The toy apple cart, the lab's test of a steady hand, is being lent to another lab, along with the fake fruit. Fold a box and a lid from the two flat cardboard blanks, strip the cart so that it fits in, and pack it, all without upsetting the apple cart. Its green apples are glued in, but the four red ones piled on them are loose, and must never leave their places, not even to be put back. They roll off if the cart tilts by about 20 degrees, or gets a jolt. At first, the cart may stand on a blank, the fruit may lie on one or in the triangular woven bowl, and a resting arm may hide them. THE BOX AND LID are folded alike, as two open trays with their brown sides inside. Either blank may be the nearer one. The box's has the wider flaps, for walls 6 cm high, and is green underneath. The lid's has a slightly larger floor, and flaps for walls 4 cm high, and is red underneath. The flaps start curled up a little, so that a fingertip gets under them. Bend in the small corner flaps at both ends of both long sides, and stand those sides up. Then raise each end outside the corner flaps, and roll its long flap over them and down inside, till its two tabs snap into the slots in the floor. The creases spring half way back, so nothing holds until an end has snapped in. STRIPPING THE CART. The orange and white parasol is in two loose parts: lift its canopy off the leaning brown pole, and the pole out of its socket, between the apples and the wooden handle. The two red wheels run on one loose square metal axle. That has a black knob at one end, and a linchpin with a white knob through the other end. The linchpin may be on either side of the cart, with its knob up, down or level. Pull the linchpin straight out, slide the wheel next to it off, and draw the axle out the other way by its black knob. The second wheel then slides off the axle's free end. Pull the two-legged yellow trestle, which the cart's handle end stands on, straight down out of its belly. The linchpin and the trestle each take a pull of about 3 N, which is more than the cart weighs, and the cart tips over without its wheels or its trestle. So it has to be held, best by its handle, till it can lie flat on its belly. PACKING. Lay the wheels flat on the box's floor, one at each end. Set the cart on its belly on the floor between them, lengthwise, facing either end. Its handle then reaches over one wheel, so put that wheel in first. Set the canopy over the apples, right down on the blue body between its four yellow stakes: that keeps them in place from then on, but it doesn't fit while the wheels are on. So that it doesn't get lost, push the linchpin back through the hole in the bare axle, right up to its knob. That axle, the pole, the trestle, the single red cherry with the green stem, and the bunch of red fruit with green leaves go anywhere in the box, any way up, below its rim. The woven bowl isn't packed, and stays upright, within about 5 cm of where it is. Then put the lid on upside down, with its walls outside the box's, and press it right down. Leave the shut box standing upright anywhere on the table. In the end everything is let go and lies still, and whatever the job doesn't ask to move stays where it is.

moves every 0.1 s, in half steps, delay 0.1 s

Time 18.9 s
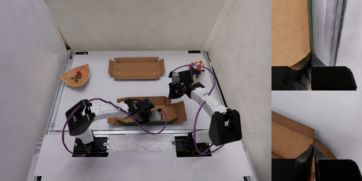C559 R552717367465581547592520535002 L511729326542591498503497400003

R490522476520540489498 L507498512508500498499
R492524483512532493498 L507498512508500498499
R497524491504524498498 L507498512508500498499
R502526494498514503533 L508498513508502498499
R507526493494508505533 L508498513508500498499
